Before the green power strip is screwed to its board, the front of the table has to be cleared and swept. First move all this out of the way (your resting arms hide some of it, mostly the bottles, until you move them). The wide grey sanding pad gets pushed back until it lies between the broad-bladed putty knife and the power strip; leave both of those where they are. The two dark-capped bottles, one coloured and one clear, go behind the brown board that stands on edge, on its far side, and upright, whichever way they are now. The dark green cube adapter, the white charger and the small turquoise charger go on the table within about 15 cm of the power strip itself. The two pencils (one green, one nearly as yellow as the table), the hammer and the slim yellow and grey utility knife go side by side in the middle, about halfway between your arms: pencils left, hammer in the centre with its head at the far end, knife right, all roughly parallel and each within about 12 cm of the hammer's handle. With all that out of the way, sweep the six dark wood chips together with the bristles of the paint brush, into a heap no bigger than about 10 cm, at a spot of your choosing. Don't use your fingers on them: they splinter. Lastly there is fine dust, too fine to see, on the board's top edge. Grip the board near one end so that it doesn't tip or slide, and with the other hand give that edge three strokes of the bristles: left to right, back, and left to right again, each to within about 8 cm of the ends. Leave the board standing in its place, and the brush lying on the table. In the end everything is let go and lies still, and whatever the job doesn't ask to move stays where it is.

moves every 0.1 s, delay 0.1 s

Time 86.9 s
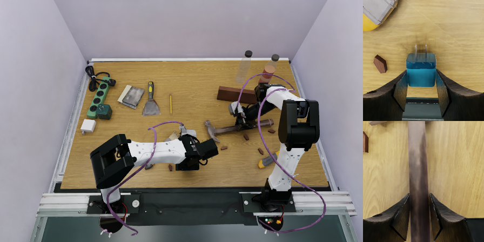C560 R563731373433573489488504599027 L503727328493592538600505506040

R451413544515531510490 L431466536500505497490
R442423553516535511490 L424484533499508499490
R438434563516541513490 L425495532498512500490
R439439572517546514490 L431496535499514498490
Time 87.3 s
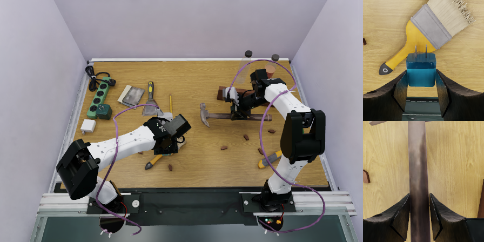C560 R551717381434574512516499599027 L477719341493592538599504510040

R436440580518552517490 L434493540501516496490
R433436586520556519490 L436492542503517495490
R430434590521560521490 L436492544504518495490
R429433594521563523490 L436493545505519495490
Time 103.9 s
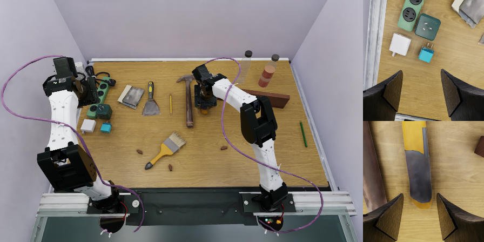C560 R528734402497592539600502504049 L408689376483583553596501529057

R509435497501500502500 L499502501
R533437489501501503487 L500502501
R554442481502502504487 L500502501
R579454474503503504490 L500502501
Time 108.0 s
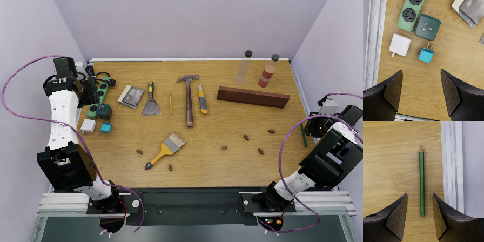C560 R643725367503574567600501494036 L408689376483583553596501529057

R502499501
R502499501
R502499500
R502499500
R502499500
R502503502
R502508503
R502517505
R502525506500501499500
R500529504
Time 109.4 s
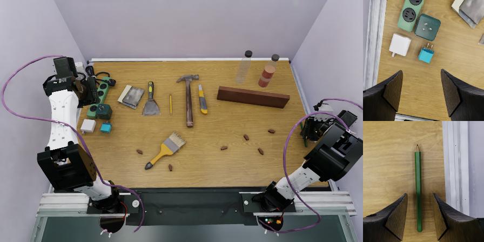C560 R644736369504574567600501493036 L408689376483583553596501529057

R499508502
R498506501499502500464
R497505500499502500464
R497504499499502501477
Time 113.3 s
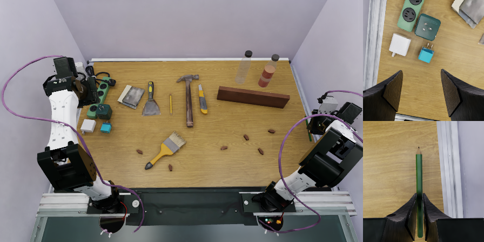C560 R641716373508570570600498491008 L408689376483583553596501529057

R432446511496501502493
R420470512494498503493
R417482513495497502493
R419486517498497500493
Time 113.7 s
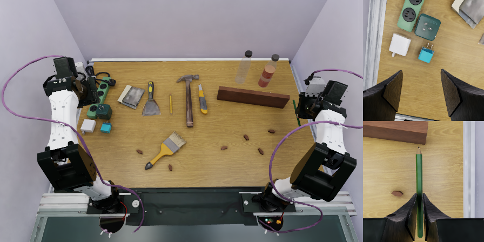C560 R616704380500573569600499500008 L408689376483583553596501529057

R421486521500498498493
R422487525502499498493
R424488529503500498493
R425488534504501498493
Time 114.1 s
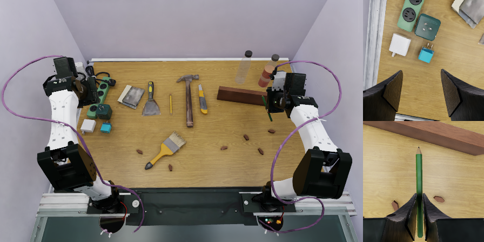C560 R586704385491575566599500514008 L408689376483583553596501529057

R425489536504502498493
R424486537505504498493
R424483537506505499493
R424483535506507499493
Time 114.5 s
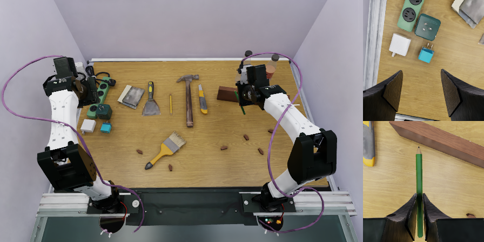C560 R557704395487575565598499521008 L408689376483583553596501529057

R425486532505508498493
R426489530504510498493
R426492528503510498493
R430501526503512497493
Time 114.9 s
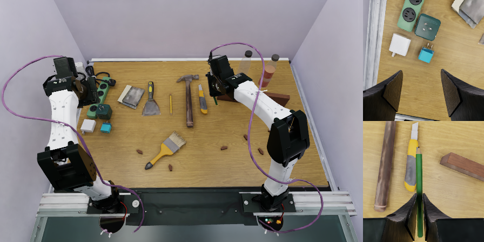C560 R528703405486573567598499521008 L408689376483583553596501529057

R434509525502513497493
R446529520502516496493
R457545516502517496493
R478557510501518496493
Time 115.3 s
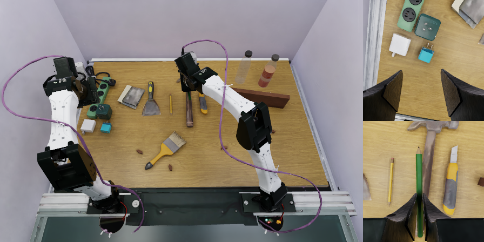C560 R504712413490572569599499515008 L408689376483583553596501529057

R491557509503517497493
R501541508505514498493
R504525510507511500493
R503515509507508500493
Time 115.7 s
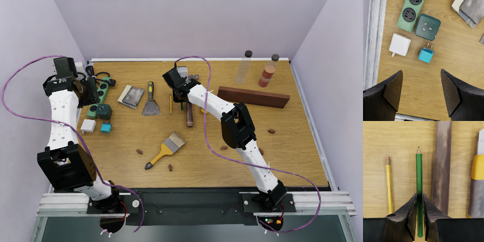C560 R502731412500575566600496505008 L408689376483583553596501529057

R502512509507506500493
R502510507506505499493
R503509505505505498493
R504505504504504497514
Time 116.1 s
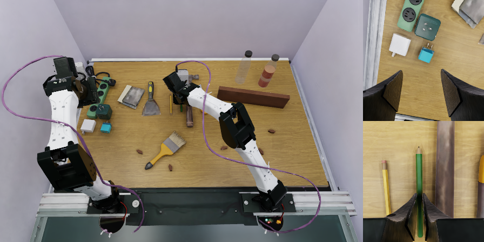C560 R501735414499573568600498503008 L408689376483583553596501529057

R504501504504504497514
R505500503504504497512
R505500502504504497500
R505500502503504497500
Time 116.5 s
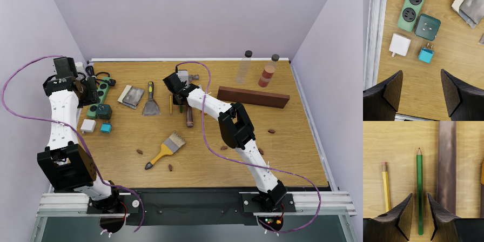C560 R501735414499572569600499503020 L408689376483583553596501529057

R506500501503504496500
R506499501503504496500
R505498502503504496500
R505499501503504497500
R505488501503504497500
R505477501503504497500
R503458496501498494500
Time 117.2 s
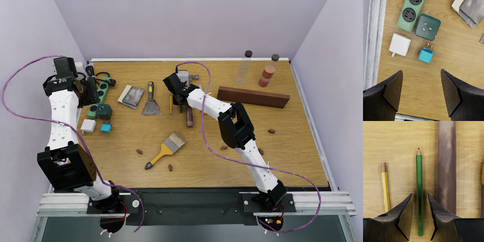C560 R501735414500573568600498502020 L408689376483583553596501529057

R500440492500493491500
R494437475496478485530
R490445457490465479530
R487467435485453472521
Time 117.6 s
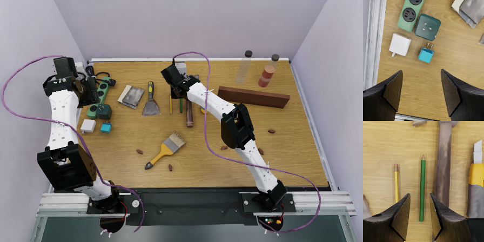C560 R498721412495574567598492516048 L408689376483583553596501529057

R484472424483445470500
R483480420484440471500
R484481419485437472500
R485484421486436476500
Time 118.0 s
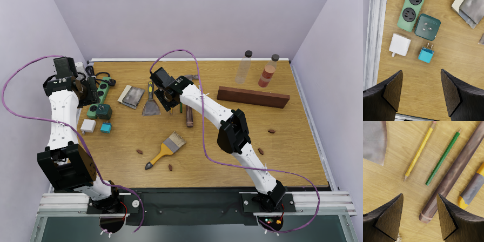C560 R489720387484589544565477572049 L408689376483583553596501529057

R486482422487435479500
R484483423488434483500
R484484423488433486500
R483489422488432489500
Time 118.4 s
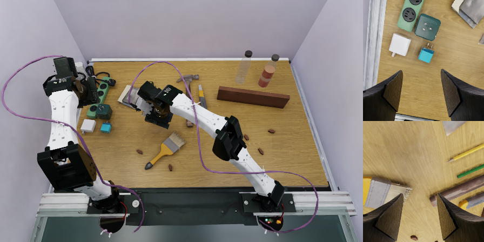C560 R482720364479596518506483598049 L408689376483583553596501529057

R483492422487431492500
R493498421484434491500
R502501421481437490500
R499509442486452494500
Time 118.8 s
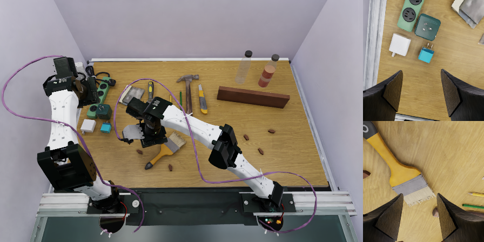C560 R476719345479598495453494588049 L408689376483583553596501529057

R494515462492466498500
R497514481496480500500
R499512492498489500500
R500501496499494501500
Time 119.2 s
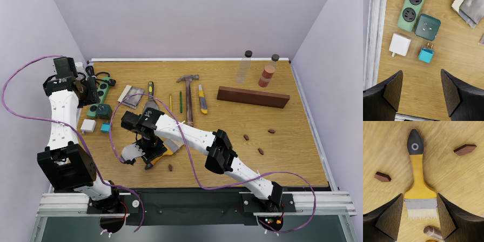C560 R475726336485597483431503573049 L408689376483583553596501529057

R499493497500496502500
R501492496500497501500
R503492496
R504492495
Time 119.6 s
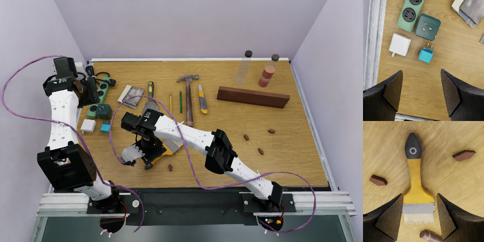C560 R473726337483597483430500571049 L408689376483583553596501529057

R505492495
R505492495
R506492495
R506492495
R506492495
R505491495
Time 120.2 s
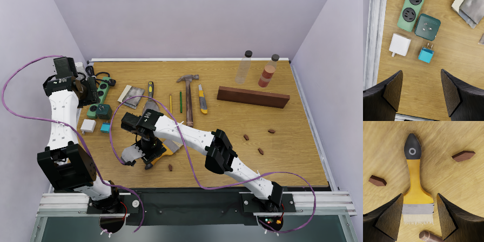C560 R473727337483597483430501571049 L408689376483583553596501529057

R505490495
R505490495
R505490495
R505490495
R505490495
R505490495
R504491496
R504491496
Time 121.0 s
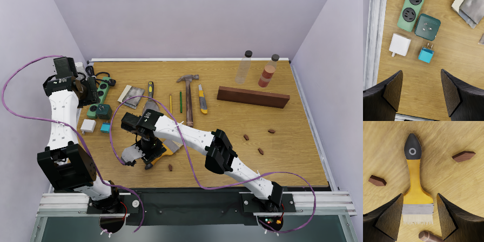C560 R474728336485597482429502571049 L408689376483583553596501529057

R504491496
R504491496
R504490496
R504490496
R503490496
R503490496
R504495495501500499500
R504499493502500498500
R504510491504500495500
R501515491508500494500
R499517494510501495500
R500520498511503494500
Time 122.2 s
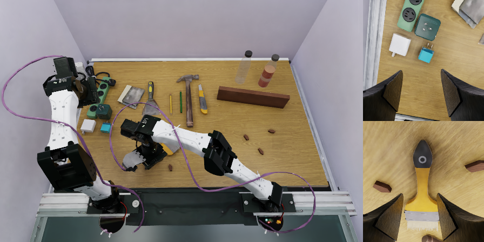C560 R475733332491598484428504569049 L408689376483583553596501529057

R501517503510503495500
R500513507509504496500
R502515507507504496500
R505518505505503495500
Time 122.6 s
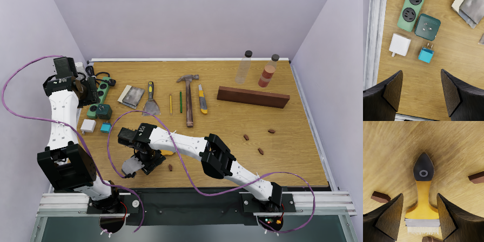C560 R474736332492599491429501570049 L408689376483583553596501529057

R506522503504502495500
R506524501503502495500
R505524501502502496500
R504523501502502496500
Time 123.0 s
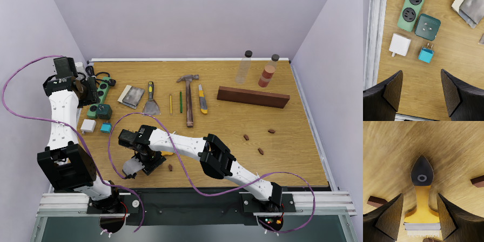C560 R474739333493600493429500570049 L408689376483583553596501529057

R504523502501502497500
R504524502501501497500
R504524502501501496500
R504524502501501496500
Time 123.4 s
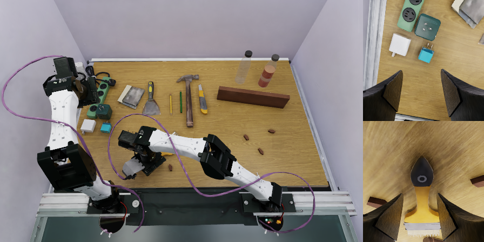C560 R474739333493600494429499571049 L408689376483583553596501529057

R504524502500501496460
R504524502500501496460
R504524501500501496462
R505524501500501495480
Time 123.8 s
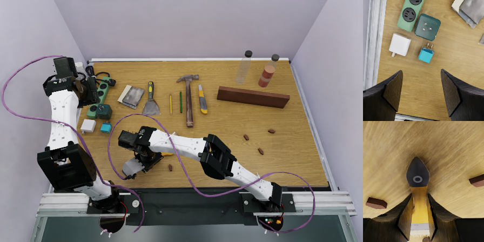C560 R474739333492600495429498571020 L408689376483583553596501529057

R505524501500501495480
R505524501500501495480
R505513501500501495490
R505502501500501495490
R505502501500501496490
R505503501500501496490
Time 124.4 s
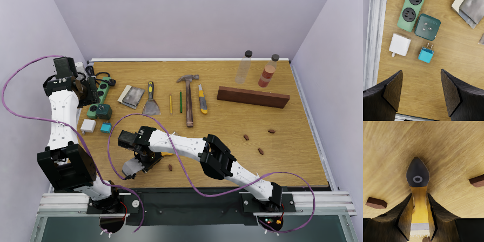C560 R473739333492600495429498571020 L408689376483583553596501529057

R506503501500501496490
R506503501500501496490
R506503501500501496490
R506503501500501496490
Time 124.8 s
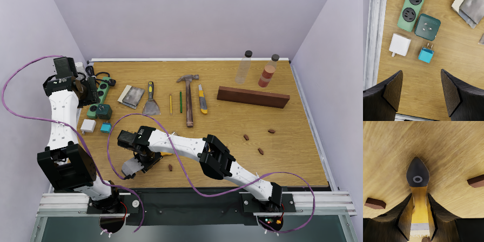C560 R473739333493600494429499571020 L408689376483583553596501529057

R506503501500501496490
R505503501500501497490
R505503501500501497490
R505503501500501497490
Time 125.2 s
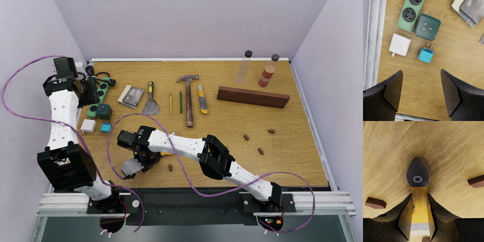C560 R474739333493600494429499571020 L408689376483583553596501529057

R505503501500501497490
R505503501500501497490
R505503501500501497490
R505503501
R505503501
R505503501
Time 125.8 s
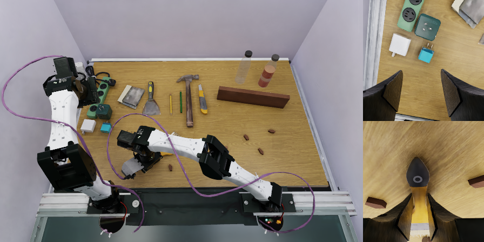C560 R474739333494600494429500571020 L408689376483583553596501529057

R505503501
R505503501
R505503501
R505503501
R504503500 L495498498500498500500
R504503500 L490496496500496500500
R504496499 L471495487500490500500
R504490500 L454494480500485500500
R499466501499506505490 L444498474500482500500
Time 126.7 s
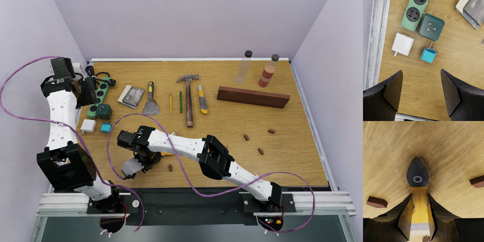C560 R475738333496600493430502571020 L399689372477583551592501539057

R492442503498510512490 L444502473500482500500
R477425507496520526490 L463505480500487500500
R463411512495528538490 L478508488500492500500
R448406517493535548490 L492506496
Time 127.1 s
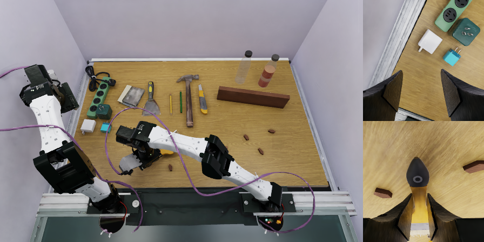C560 R473728333486599491440499580020 L386691365470584546585501552057

R432402521493539556490 L496501500
R418404522493541560490 L498498502
R411409523492541562490 L498498502
R408413525492541563490 L499498501
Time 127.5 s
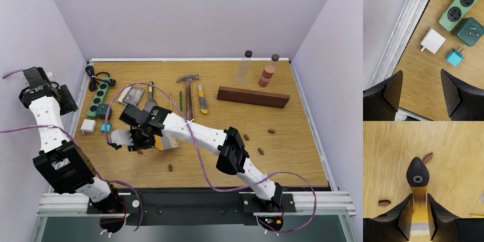C560 R457710340445584501481486597020 L386692365470584546585501553057

R407412527493541564490 L499498501
R418424525496536559490 L499498501
R428433522499531555490
R448451514501521542490 L499498501
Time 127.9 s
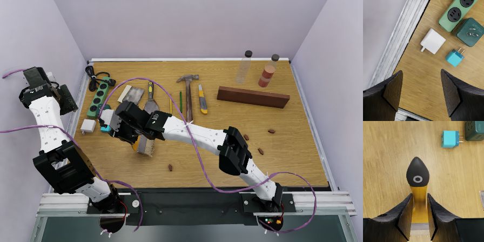C560 R436703346420556521522494597020 L386692366470584546585501553057

R464459511502514532490 L499498501
R475458510504509525490
R481463508505505520490
R486469505505503515490
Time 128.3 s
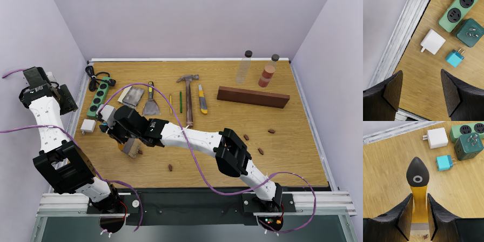C560 R430699348415543530533500594020 L386691366470583546585501553057

R488472503504502513490
R489472502504502512490
R489473502505501512490
R489473502505501512490
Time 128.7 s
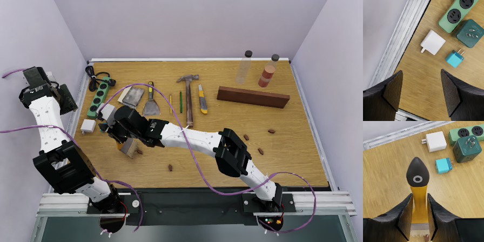C560 R430699349415542531534500594020 L386691366470583547585501553057

R489473502505501512490
R490474502505501511490
R490474501505501511490
R490474501505501511490
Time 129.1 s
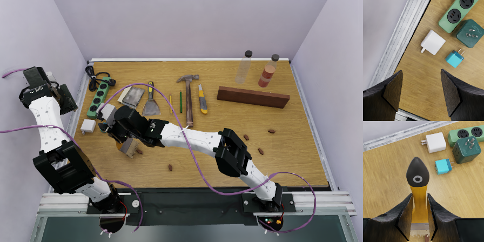C560 R430699349415542531534500594020 L386691366470583547585501553057

R490475501505501511490
R490474501505501511490
R490474501505500511490
R490474501505500511490
R490474501505500511490
R490474501505500511490
R490474501505500511490
R490474501505500511490
R490474501504500511490
R491473501504500510490
R492474500504500509490
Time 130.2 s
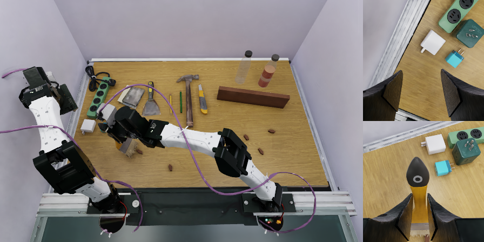C560 R429698349414539532534500594020 L386691366470583547585501553057

R493477500503500508490
R494478500503501507490
R495478501503501507490
R495478501503501507490
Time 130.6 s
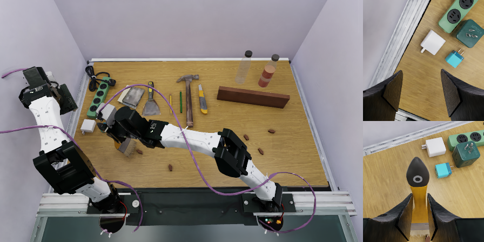C560 R429698349413538532535500594020 L386691366470583547585501553057

R495478501503500507490
R495479501503500507490
R490474501505499513490
R485470501507498519490
R486487499507497517490
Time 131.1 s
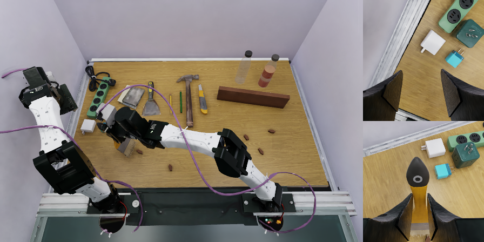C560 R428699349412536532535500594020 L386691366470583547585501553057

R488500498505496513490
R490505497504496509490
R491507497503496507490
R496498496503496507490
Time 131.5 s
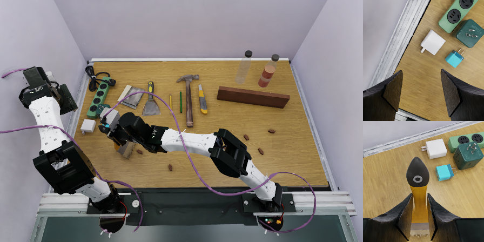C560 R427704349411531532534500594020 L386691366470583547585501553057

R501490495503497507490
R513482492504497508490
R526480487504496507490
R540483481503495505490
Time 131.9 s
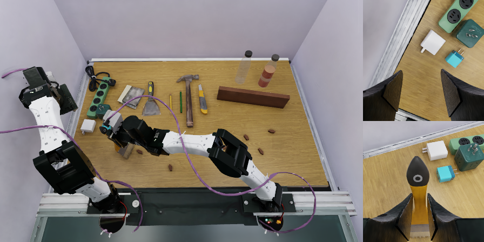C560 R430705348409526532534500594021 L386691366470583547585501553057

R547487479502494503490
R552489478503492503490
R556490478503491502490
R558492477503488502490
